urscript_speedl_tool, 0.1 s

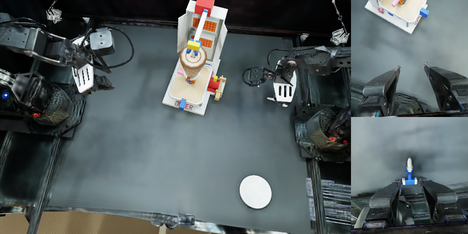R 379 765 390, 17 98 -3, 19 -1 98, 33. L -177 591 354, 51 85 14, 26 0 -97, 43. Camera 802, 1 93 38, 100 -1 0

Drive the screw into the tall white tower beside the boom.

speedl(in_tool([-0.001, 0.000, 0.027, 0.00, 0.00, 0.00]), a=5) # right
rq_move(131) # right
speedl(in_tool([0.000, 0.000, 0.000, 0.00, 0.00, 0.00]), a=5) # left
rq_move(85) # left
